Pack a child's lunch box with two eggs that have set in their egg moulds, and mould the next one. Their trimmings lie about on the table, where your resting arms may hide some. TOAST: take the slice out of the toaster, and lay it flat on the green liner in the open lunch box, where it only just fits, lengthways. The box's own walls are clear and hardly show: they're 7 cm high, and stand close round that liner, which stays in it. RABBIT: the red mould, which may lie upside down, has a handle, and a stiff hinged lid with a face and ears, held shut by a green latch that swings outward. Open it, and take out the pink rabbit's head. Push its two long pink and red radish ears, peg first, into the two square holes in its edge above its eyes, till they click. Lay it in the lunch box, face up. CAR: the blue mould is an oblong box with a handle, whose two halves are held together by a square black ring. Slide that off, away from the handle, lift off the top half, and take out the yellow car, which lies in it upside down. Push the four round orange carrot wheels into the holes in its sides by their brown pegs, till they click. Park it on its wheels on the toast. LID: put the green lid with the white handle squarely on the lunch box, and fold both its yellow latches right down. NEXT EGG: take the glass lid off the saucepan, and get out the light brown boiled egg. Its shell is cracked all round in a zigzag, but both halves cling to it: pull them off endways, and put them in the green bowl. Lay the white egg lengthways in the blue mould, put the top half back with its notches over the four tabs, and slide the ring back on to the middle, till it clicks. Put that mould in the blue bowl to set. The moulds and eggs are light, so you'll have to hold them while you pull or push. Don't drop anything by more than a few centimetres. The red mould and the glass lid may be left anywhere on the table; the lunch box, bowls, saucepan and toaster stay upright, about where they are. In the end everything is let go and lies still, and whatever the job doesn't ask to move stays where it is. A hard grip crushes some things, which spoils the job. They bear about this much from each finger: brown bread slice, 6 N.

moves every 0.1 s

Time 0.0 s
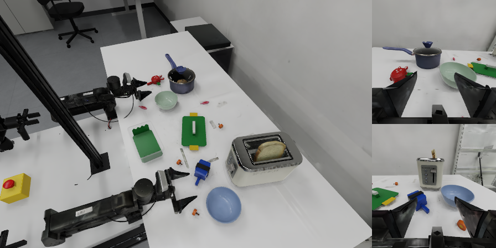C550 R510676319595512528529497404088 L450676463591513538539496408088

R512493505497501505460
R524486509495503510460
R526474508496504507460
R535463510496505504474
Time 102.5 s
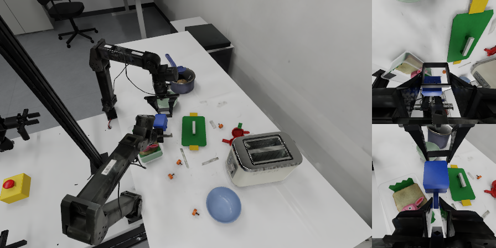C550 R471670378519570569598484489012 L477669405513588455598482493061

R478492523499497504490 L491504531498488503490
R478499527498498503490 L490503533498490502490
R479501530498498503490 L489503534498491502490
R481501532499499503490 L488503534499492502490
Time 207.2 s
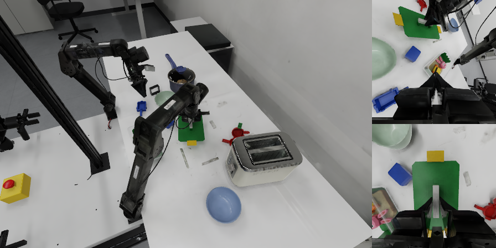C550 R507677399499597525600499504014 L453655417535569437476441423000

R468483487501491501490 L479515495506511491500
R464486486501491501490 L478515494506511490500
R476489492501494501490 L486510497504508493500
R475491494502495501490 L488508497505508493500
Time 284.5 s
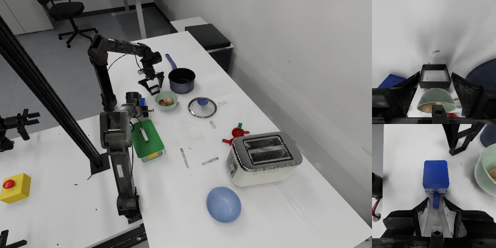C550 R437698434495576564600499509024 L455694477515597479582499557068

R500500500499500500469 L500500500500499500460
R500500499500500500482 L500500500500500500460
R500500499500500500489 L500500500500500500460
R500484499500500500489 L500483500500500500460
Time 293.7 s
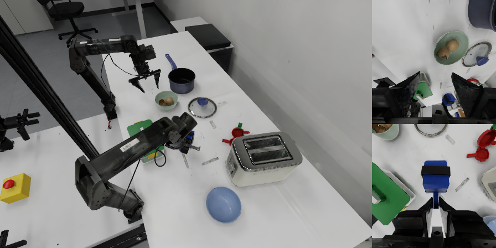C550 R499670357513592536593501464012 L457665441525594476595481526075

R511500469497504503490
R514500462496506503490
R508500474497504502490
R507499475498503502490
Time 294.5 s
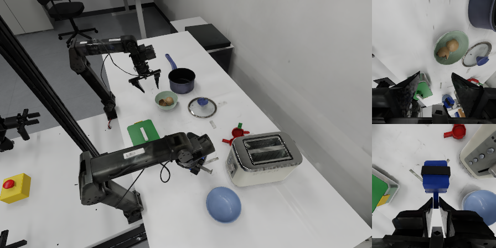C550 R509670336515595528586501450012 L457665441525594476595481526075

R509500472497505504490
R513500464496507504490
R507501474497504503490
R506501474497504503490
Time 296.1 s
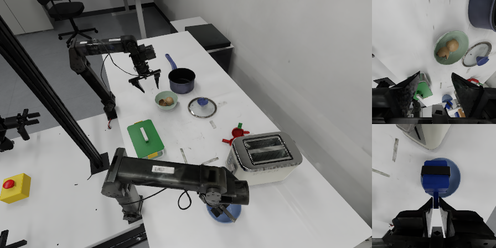C550 R528672300512599510564500424012 L457665441525594476595481526075

R498502492498504504490
R498502492498504504490
R497502491498504504490
R497502492499504504490
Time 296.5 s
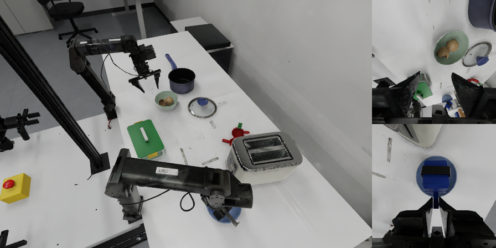C550 R529672297511599508561499421012 L457665441525594476595481526075

R496502495499502503490
R495501498
R495501499
R495501499
R495501499
R495501499
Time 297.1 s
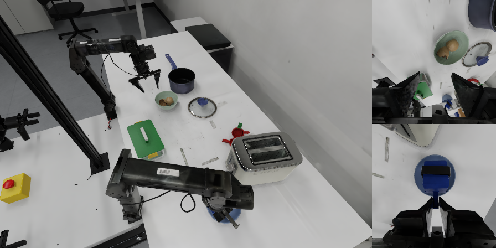C550 R529673296511599507560499420012 L457665441525594476595481526075

R495501500
R496501500
R498500500
hold
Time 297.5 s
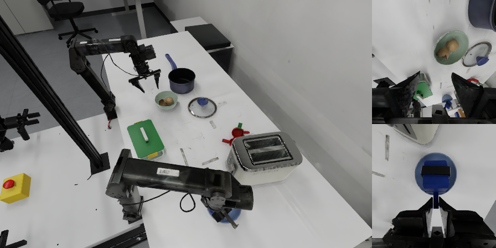C550 R528673296509599507560500420012 L457665441525594476595481526075

hold
hold
hold
R501510500
R501517500500501500490
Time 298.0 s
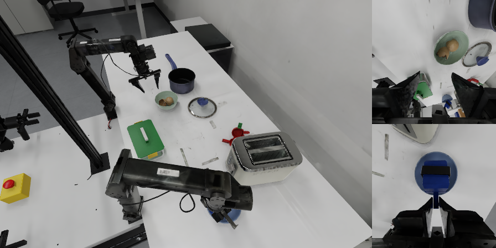C550 R527675296508599507560501420012 L457665441525594476595481526075

R502519500
R503516499
R503513500
R502511500
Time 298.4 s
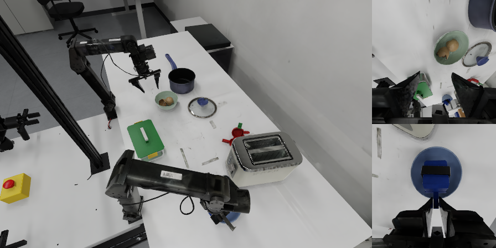C550 R527681296508599507559501420012 L457665441525594476595481526075

R502509500
R502508500
R502507500
R501508500
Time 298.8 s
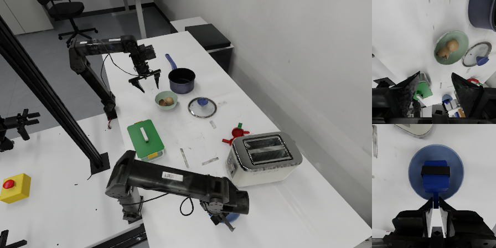C550 R528683296508599507559501420012 L457665441525594476595481526075

R501508500
R501505500
R502502500
hold
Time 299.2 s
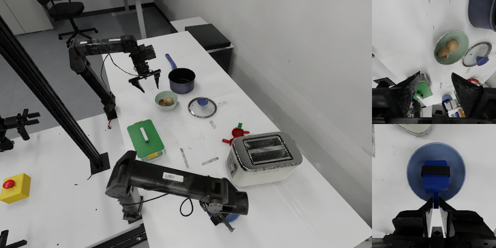C550 R528685296509599507559500420012 L457665441525594476595481526075

hold
hold
R501501500500500499517
R500501500500500499517
R500500500500500500513
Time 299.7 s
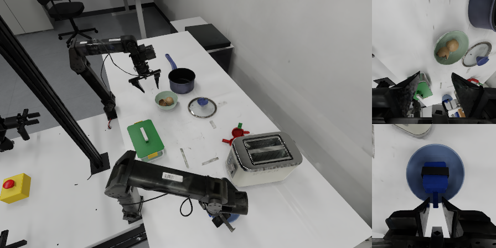C550 R528685296510599507559499420026 L457665441525594476595481526075

hold
hold
hold
hold
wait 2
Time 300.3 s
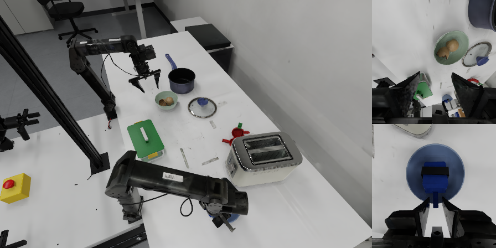C550 R528685296510599507559500420027 L457665441525594476595481526075

R500487500
R500475500
R499468500
R496469500
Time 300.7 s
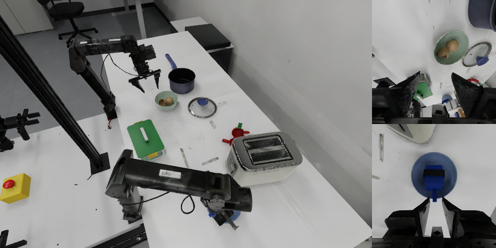C550 R529675296511599507559499420027 L457665441525594476595481526075

R496481500
R496494500
R498501500
hold
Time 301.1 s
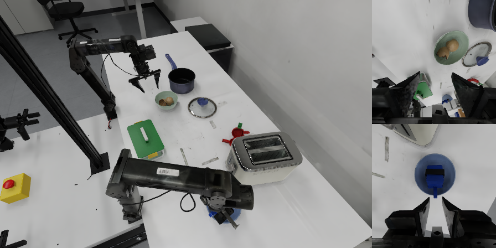C550 R528672296510599507559500420027 L457665441525594476595481526075

hold
hold
hold
hold
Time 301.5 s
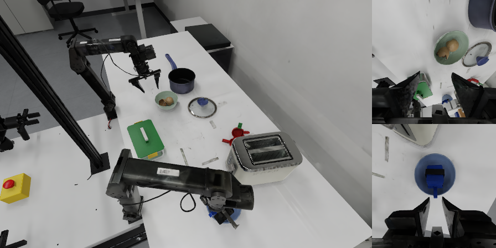C550 R528672296510599507559500420027 L457665441525594476595481526075

hold
hold
hold
hold
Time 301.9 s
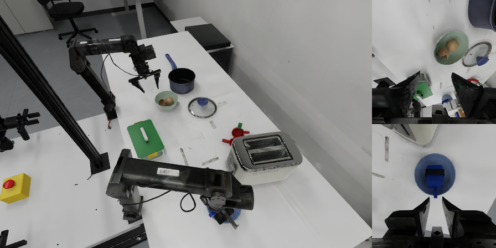C550 R528672296510599507559500419027 L457665441525594476595481526075

hold
hold
hold
hold
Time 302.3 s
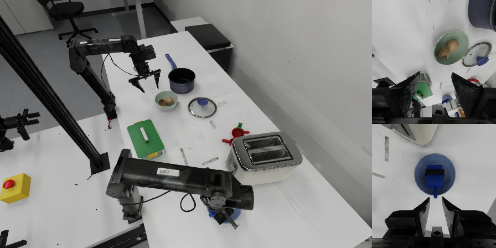C550 R528672296510599507559500419027 L457665441525594476595481526075

done
